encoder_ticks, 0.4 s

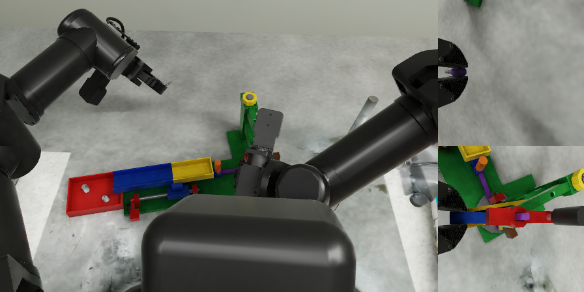R joints -115 -21 130 -138 -158 -46 -69, 398 -57 131, 50 -11 -86, -23 -97 -1, 17. L joints -90 32 -85 -57 -127 -54 36, 673 210 146, 37 -34 -86, 71 70 3, 12. Camera -20 18 833, 59 2 -81, 4 -100 0
739,1806,3527,473,252,1520,1259,17,1022,2414,1080,1395,600,1439,2455,12

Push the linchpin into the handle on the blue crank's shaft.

739,1806,3527,473,252,1520,1259,5,849,2389,888,1132,650,1616,2594,0
